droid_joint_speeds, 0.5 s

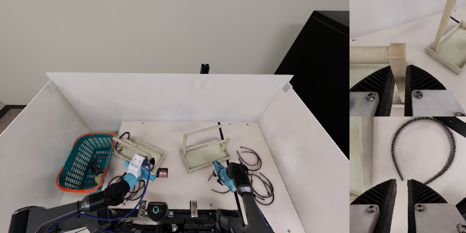R joints -7 62 -35 7 58 50, 187 -282 88, 18 8 -98, -84 -51 -20, 15. L joints -66 57 -31 66 36 -83, 242 89 198, 77 -38 -50, -45 -89 -1, 15. Camera -61 -38 923, 64 0 -77, 1 -100 1

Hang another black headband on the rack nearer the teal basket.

[-0.42, 0.08, 0.08, -0.04, 0.02, -0.18, 0.83, 0.00, 0.00, 0.00, 0.00, 0.00, 0.00, 1.00]
